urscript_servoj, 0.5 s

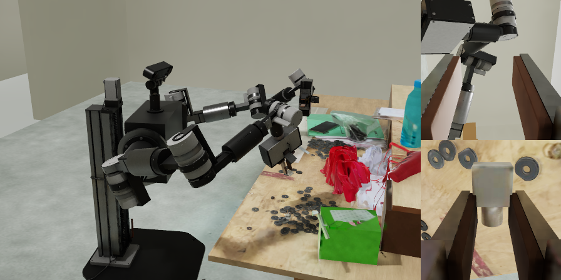R joints 22 55 8 -78 111 85 98, 618 -290 128, 23 42 -88, -71 -55 -44, 14. L joints -14 88 141 45 37 60 -41, 670 -50 306, -13 -99 9, 1 9 100, 24. Torso joints 318. Base. Head -18 22. Camera 569 -1861 802, -13 93 -34, 99 14 0
servoj([0.3822, 0.9587, 0.1316, -1.3593, 1.9421, 1.4903, 1.7023]) # right
rq_move(206) # right
servoj([-0.2429, 1.5345, 2.4640, 0.7925, 0.6475, 1.0515, -0.7095]) # left
rq_move(172) # left
set_torso([0.318])
set_base([0.000, 0.000, 0.0000])
set_head([-0.3113, 0.3831])

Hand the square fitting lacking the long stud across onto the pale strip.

servoj([0.3016, 0.9245, 0.2638, -1.4112, 1.9985, 1.2626, 1.5437]) # right
rq_move(217) # right
rq_move(171) # left
set_base([0.000, 0.000, -0.0001])
set_head([-0.3103, 0.3835])
